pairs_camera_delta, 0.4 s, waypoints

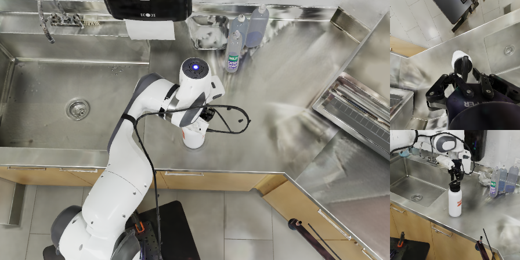R -3 -48 1209, -1 33 95, -91 -39 12, 53. Camera 1421, 0 -30 -95

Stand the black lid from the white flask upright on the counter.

position x=-1 y=+2 z=+6 rotation rx=+1.5 ry=+0.6 rz=-0.3 grip=-13
